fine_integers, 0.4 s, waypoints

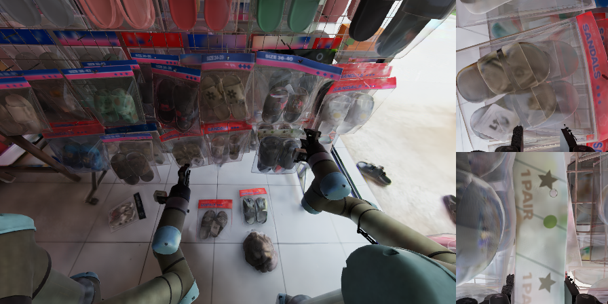R 655 -396 638, 97 -13 -23, 22 -4 97, 43. L 547 134 548, 97 -5 -24, 24 -8 97, 35. Camera 167 -13 1150, 61 -5 -79, -5 -100 2
65498,-39620,63795,14496,12643,10118,4338,54677,13398,54768,14650,13053,10967,3527

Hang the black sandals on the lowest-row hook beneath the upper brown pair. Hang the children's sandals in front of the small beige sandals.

69287,-39400,65038,14882,13018,9806,322,52964,21563,45365,18018,12457,9838,6327
